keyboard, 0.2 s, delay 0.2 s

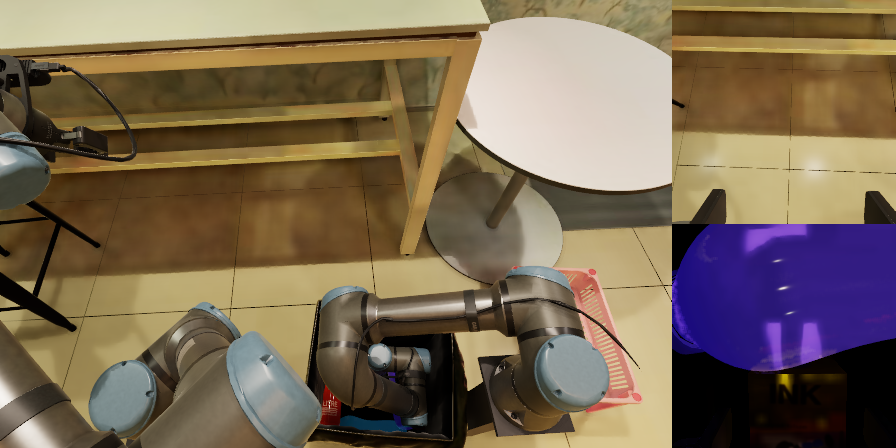R 120 1511 297, 6 100 1, -16 2 -99, 87. L -462 513 472, -4 89 46, 100 0 8, 87. Camera 1548, -2 85 53, 100 2 0

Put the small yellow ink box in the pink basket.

R> x3
